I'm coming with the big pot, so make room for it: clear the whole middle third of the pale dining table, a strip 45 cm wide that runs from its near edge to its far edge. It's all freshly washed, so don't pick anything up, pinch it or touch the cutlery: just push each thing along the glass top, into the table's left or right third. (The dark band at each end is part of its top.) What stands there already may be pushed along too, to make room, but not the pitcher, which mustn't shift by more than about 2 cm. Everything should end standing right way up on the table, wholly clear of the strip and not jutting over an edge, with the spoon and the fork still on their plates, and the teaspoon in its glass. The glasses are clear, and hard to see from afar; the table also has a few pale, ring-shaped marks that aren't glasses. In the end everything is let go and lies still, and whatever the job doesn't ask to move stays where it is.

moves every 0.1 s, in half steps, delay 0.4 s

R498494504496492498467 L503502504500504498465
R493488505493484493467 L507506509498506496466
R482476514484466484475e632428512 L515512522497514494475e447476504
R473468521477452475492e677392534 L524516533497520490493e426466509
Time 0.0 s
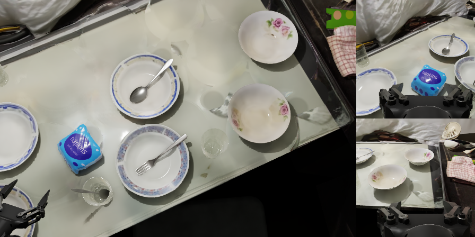C573 R629758300464559572589498546090e608737175 L405757284523559577595502470090e442734162

R456464531476438465500 L533528544493526489500
R439460539478434463500 L542534555489528489500
R420464547484434462500e650358629 L550528569491528491500
R409468553488436462500e627340646 L552530571489526493500e411468568
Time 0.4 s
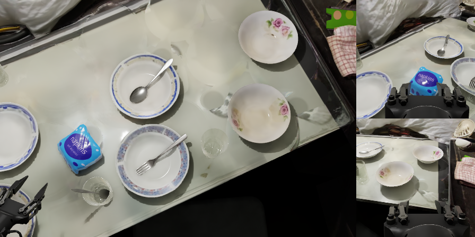C573 R626754303456569558577496563057e626727180 L408758288532559574592498461056e434732165

R393488550488440464500 L556534571489524495500e413460572
R385496553492444469500 L552538567488522501500
R381508554495450473500 L555542565488520501500
R381518554497456473500 L552540569488520503500
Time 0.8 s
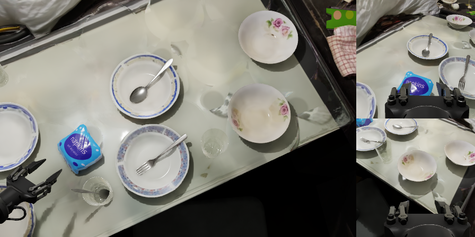C573 R611747311455584530542490590057e654701202 L418764301550560562582489445056e418728176

R384536546495462475500 L550544567487520506500e457482602
R384550542493464477500 L548546566487518510500e469486605
R385564538492470483500 L547552562486516512500
R380570540494476487500 L549554560488516515500
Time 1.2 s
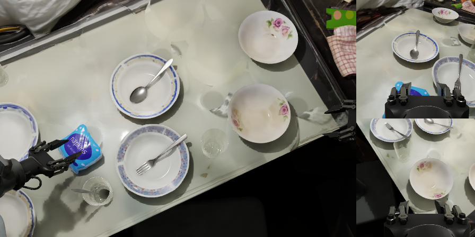C573 R586747323462591514509488599057e661669236 L429772315558566549573485434056e406724194

R383582534493480491500 L548560556490518519500
R381586532493482493500 L544564554491518521500
R388594529490486497500 L539566545491516523500
R388600529490488499500 L534568538493514523500
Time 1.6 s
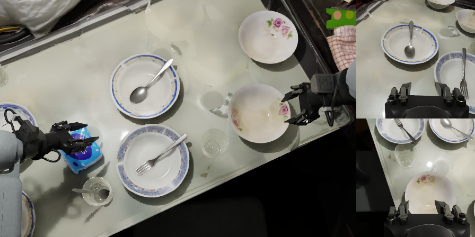C573 R563757333470595504489492599057e645648270 L438782328556575535566485427056e403723214

R396608526490494499500 L525556527498512520500
R397610522490496501500 L518546518498508518500
R407610519490496503500 L505530507498506514500
R413610516490498503500 L502518500499504508500
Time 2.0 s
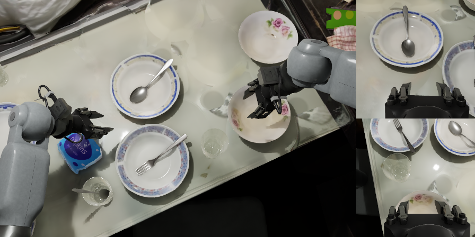C573 R542774340472596497480498598057e623653293 L446796337546585525559492420056e407726230

R439586507492500501500 L484510484502500504500
R458562499494500501500 L475506471502498504500
R506530485 L468506462502498504500
R542514469500500498500 L470502462502498504500
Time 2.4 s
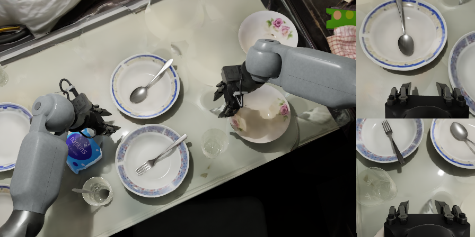C573 R524795346471595490478503598057e605667304 L448803339539590522556496417056e409727235

R565506466 L474502467
R566504470500500496500 L481500476502500502500
R549502482 L484500484
R531500492 L485498488
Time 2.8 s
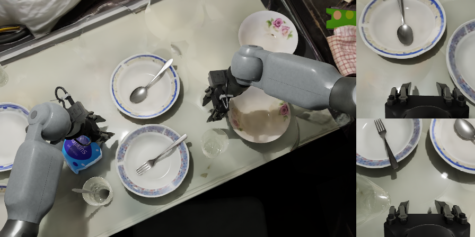C573 R522803343471595488478505597057e600674306 L442804332536590524557499418056e407726229

R524500501 L487498492
R526500505 L489498493
R518500502 L495500495
R510500501
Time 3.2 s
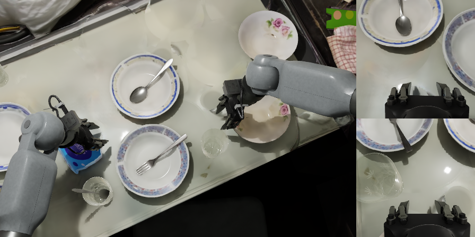C573 R532804338473595488478506597057e608672303 L438804328535591524557500418056e404725224

hold
hold
hold
R510500501 L494500497500498500500
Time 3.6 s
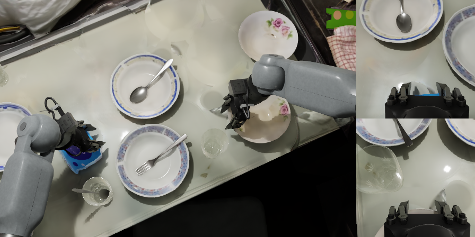C573 R534804339473595488478505597057e610672303 L437804327534591524557500418056e403724223

R516500502 L488500497500496500500
R536500504500498498500 L471500488500492500500
R552502506500496498500 L460500485500488500500
R573502511500496498500 L445502475500486502500
R585502514500496498500 L443500469500484500500
R592502519500496498500 L440500463498486500500
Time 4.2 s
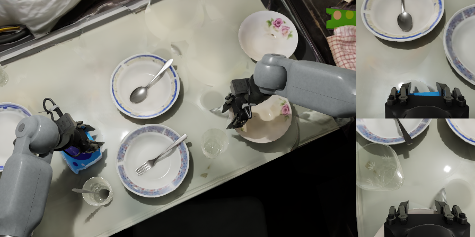C573 R537803339473595488477505597057e611671302 L434804327534590526559500419056e403723221

R592500519 L442500461498488500500
R592500523500498500500 L443500457500492502500
R592500523 L445502453500494502500
R582502522 L453502456e493484461
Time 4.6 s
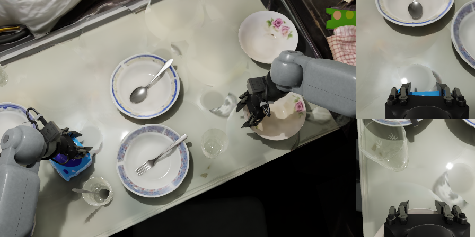C573 R551803341474595486472506596057e617670299 L423804321532590529567500426056e400720214

R571504517500500498500 L460502461e496486467
R549502512 L473500473
R533504510 L480500481
R508502501 L498500498
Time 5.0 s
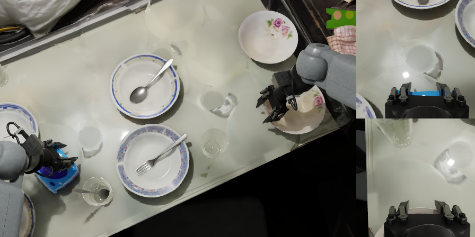C573 R567803345473595486470506595057e622670296 L413804313530591530571500429056e397716206

R491504495 L509502509
R489502495 L509502511
R490500497 L503500504
R494500501
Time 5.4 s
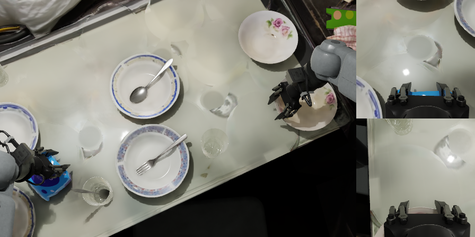C573 R574803347474596486470506595057e624670295 L409804309530591530571500429056e397714203

R494500501
R494500501
R496500502
R496500502
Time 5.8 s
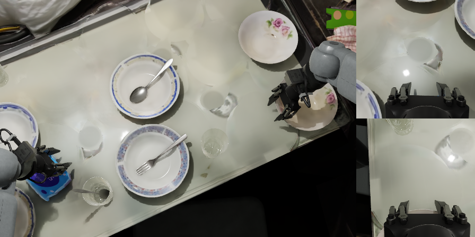C573 R573804346474596486470506595057e624670295 L410804310530591530571500429056e397715204

hold
hold
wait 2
R498498502502496500500 L502488502503502492469
R496494503502494500500 L506474503504504486469
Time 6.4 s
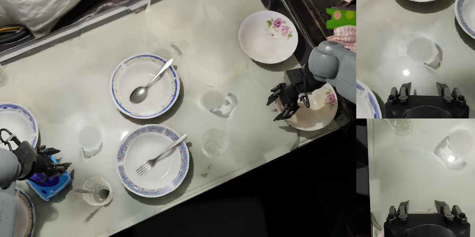C573 R572804346474596486470506595057e624670295 L410804310530591530571500429056e397715204

R483490506504484500500 L500452500507508475479
R475486509508478501500 L501436494511514463494
R466484516510468501500 L487442478511510463500
R461486519512460501500 L482450468511506463500
R460490527514456500500 L479464443510502465500
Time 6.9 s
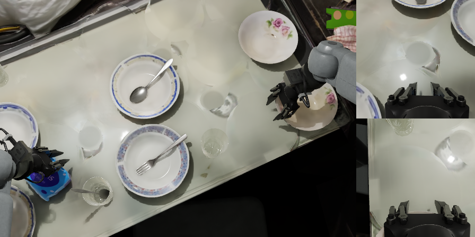C573 R571803346475596486465504594057e623670296 L413798310541586531567494426026e396714203

R464494534516456500500 L474474430510496469500e493472457
R469500539518456498500 L479494407507488473500e495462429
R475504539519456496500 L481506393505482476500
R485506540521458492500 L496524387502470482500
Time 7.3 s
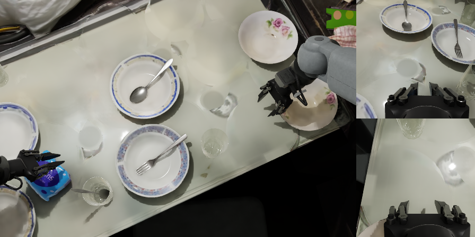C573 R564801350477597488441497581057e618669299 L411786304565568534558484420025e396711199

R490508545523460493500 L507530392501462488500
R498510548523462491500 L528534403499458492500e569486363
R505510555526464489500 L540532418497452496500e584486369
R512510552528470487500 L563534431490448497500
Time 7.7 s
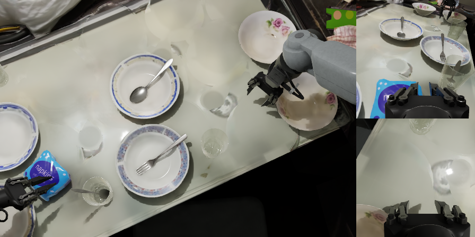C573 R559801358482598495419488558057e611668302 L408787285570554547566477428025e399707183

R517508546526476487500 L578536441488444497500
R516508534519484490500 L596532459488444497500
R515506528515490494500 L604532470486442496500
R518506530508496497500 L604522488487450494500
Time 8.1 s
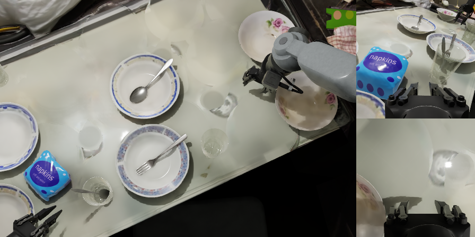C573 R559803370489599511407486533057e607668303 L414796267551554567586472457025e417706157

R522506535 L597516498489456493500
R525506541 L567506514494472497500e579512483
R523504541 L546502520496484498500
R516504532 L521500545498492502500
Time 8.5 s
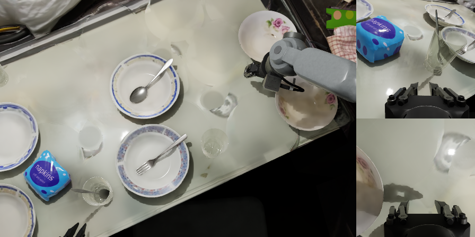C573 R562804377491597521404486523057e605668304 L432805260522562575595468499025e442707140

R511502527 L514502564500494502500
R506502521 L504496563e471532527
R506500519 L500496546e461520521
R504500515 L498498532
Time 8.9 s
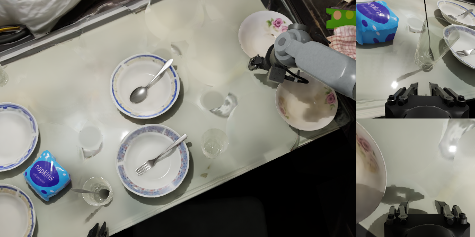C573 R566805384492597521404487524057e603671305 L442807263511566575593468515025e454710137

R504500515 L497500524
R503500508 L497500512
R503500504 L498500504
hold
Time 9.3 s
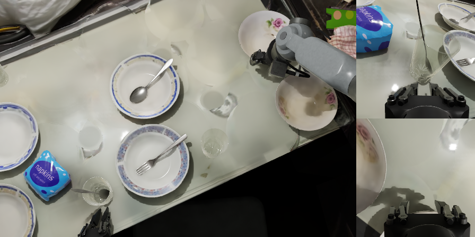C573 R567805387492597521404487524057e602673305 L442807273509565575594468516025e451715141

hold
R501500506 L499500510500498500500
R501500510 L498500520500494502500
R505502523504500498500 L496498536500490502500
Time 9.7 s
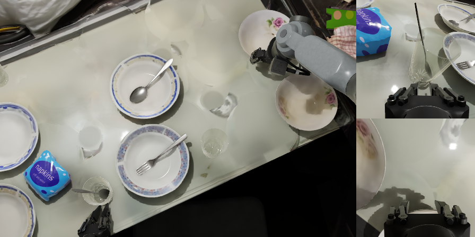C573 R567805389492597521404487524057e600674306 L442807275509565575593468516025e451718143

R508502535508502499500 L497496544500488500500e495528522
R509502539510502497500 L491492559502486502500e490536533
R509502539508500497500 L490494567500484502500
R507502527 L487494575500484502500
R506502517504500500500 L485492575502484502500e494550552
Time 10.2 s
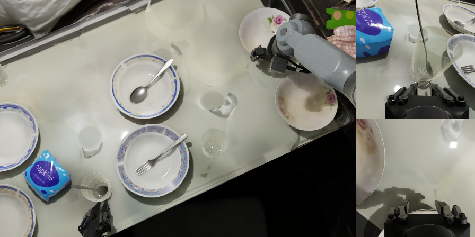C573 R568806393493597524404487524057e599676306 L440808280504566575592469523025e452722146

R500502498 L479496572500482502500e483544554
R498502484 L479498570500484502500
R505494478498500498500 L477496570500484502500
R514486484498502496500 L474500567498484502500e486540565
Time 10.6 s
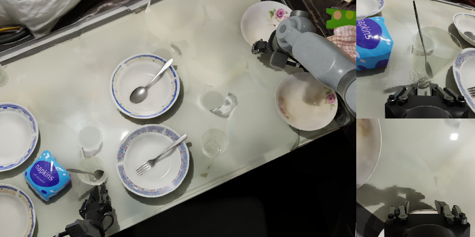C573 R569806399493596528404487523057e597678306 L437807294493567574590471534025e452732155

R523470479498506496500 L470498567500484502500e470532567
R528460465497508494500 L466498566500486502500
R538444452497508492500 L468500565498486502500
R543434443497510492500 L464500564498484502500
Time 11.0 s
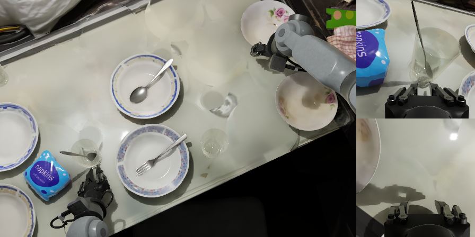C573 R569805396494596528404487523057e600675306 L432807307483568571585473546025e451741167

R548430433495510491500 L462500562498484502500e471520571
R551430432495510491500 L461500560498486502500e459512570
R551434430495510491500 L456498561498486504500
R553436428495510491500 L459500559498484502500
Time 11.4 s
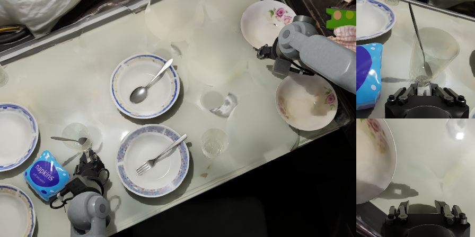C573 R575796387502596527405494529057e607665303 L424807320474568568580476555025e448747181

R553440426497510494500 L459502557498486502500e481508572
R553442426497510494500 L455502555498486502500e471502571
R554444424497508494500 L449500554498486504500
R552444424497508494500 L451502553498484502500
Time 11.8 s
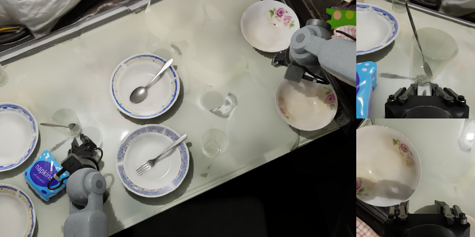C573 R585783373510597523406502535057e618652296 L416807332466569564574478564025e444751196

R554446422497506494500 L450502550498484502500
R554448422497506494500 L448502550498484502500e483492573
R554448424498506496500 L444502548498484502500e479488572
R551448428498506496500 L442502545496486502500
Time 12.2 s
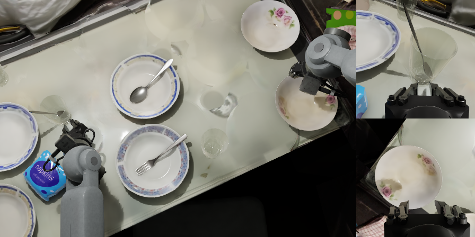C573 R595772359517597520409507541057e629644286 L406807343459570558567480571025e442752210

R542454439 L442502543496484500500
R532462450500502498500e550506436 L442502543498484500500
R522474464 L441502541498482502500
R511484475 L437504539498482502500
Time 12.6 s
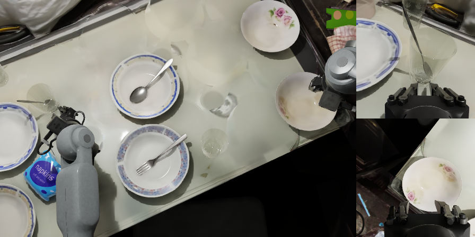C573 R604763345521596518411512543057e638639276 L397807351453570553560482578025e440751223

R506492487 L448502534498486500500
R503498492 L454504527498488500500
R503502494 L466504518498490500500
R503502494 L474504515498492500500
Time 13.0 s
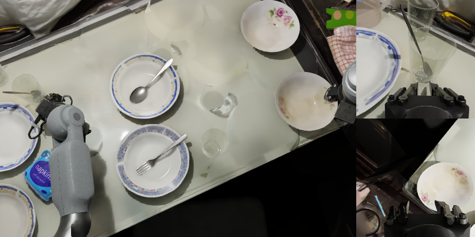C573 R610756337523596517411513544057e646639265 L384807361446571545550484585025e440747239

R503502494e496490502 L496502503
R500500496e494490501 L515502496
L515502494
L506500497
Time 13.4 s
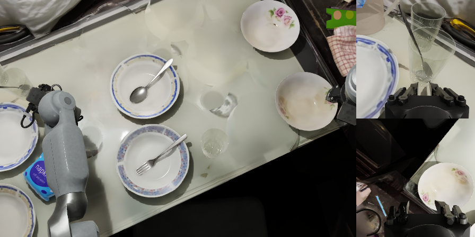C573 R610756336523596517411513544057e647639264 L376807365443571540543485589025e439743248

hold
hold
hold
hold
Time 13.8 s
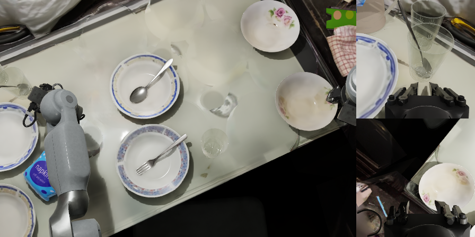C573 R611756336523596517411513544057e647638264 L378808365443572540543485589025e440743249

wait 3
L513498506498506504540
L525496509497512506540
L558492517492526513534
L580488522490538519515
L598488520489554521505
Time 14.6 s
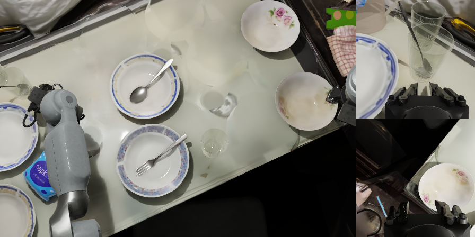C573 R611756336523596517411513544057e647638264 L378807365442571540544486589036e440744248

L599488512491562521500
L589494495492566519500
L586498486492568515500
L572502470492570513500
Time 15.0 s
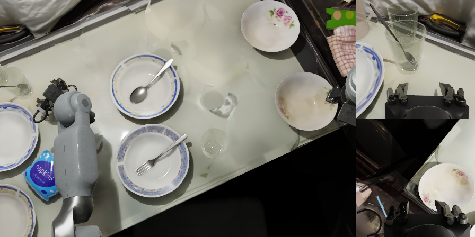C573 R611756336523596517411513544057e647638264 L393805369446568550567497575069e437744242

L569504462493572511500e388434442
L558508451489570511500e386418458
L557510446487570508500
L559510445485570508500
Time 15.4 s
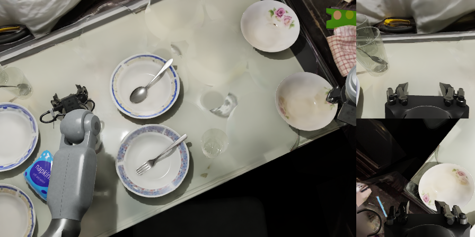C573 R611756336523596517411513544057e647638264 L410805367468566569593509534069e424740230

L555508444483568508500
L563500449481566510500
L564498451481566510500
L563494463483554508500
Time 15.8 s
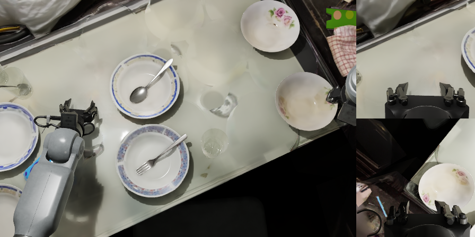C573 R611756336523596517411513544057e647638264 L422807356501571570597515483069e405726223

L550496472487540510500
L541498491491524507500
L535500508496512502500
L539504527
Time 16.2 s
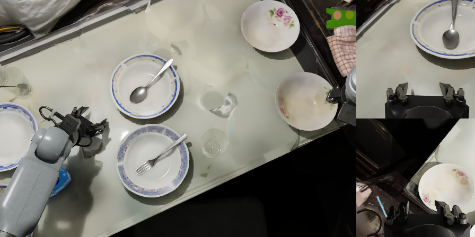C573 R611756336523596517411513544057e647638264 L435807346525580554579515440069e398715227

L544508538
L540504535
L527502527
L514502520
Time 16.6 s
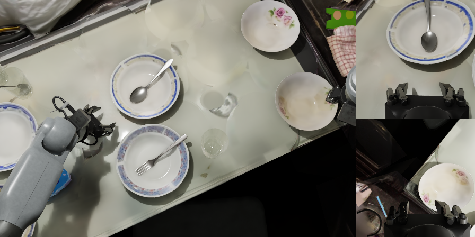C573 R611756336523596517411513544057e647638264 L443807347529583548571515431069e399715232

L514502516
L505502509
Le497492510
Le495490507
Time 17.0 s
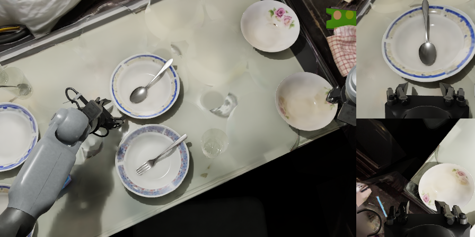C573 R611756336523596517411513544057e647638264 L451807352529583548571515431069e403718238

L496500502
hold
hold
hold
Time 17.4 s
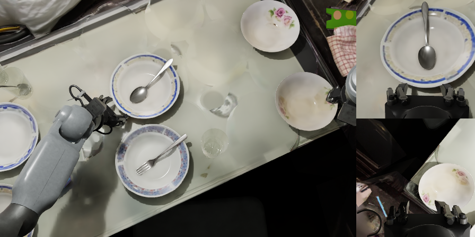C573 R611756336523596517411513544057e647638264 L452807353529583547571515431069e403718239

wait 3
L508500503
L515500508
L530500520500496498500
L537500529502494498500
L552498540504492497500
L561496548504490497500
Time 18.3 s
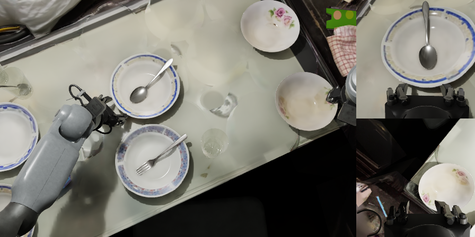C573 R611756336523596517411513544057e647638264 L452808354529583547571515431069e404719241

L568494555505490495500
L568494557507492493500e543520542
L561496560507492493500e545516542
L560500558507492495500
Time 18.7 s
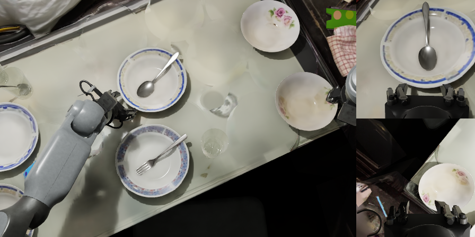C573 R611756336523596517411513544057e647638264 L461808361527582550575515435069e410723246

L561500560507492493500
L561498560507492493500
L557498563509490493500
L559498564509490493500
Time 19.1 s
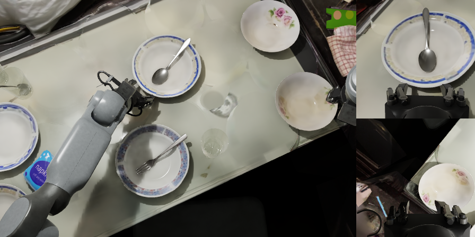C573 R611756336523596517411513544057e647638264 L475808373528578556579515440069e420727254

L555500563507492493500
L552498567507492493500
L548498568507490495500
L550500567507490495500
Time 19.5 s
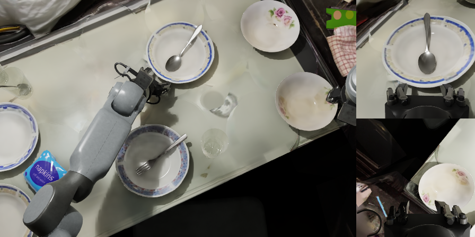C573 R611756336523596517411513544057e647638264 L487808385528574562583514446069e432731261

L548500566506492497500
L544500566506492497500
L533500556504492498500
L525504545502494498500
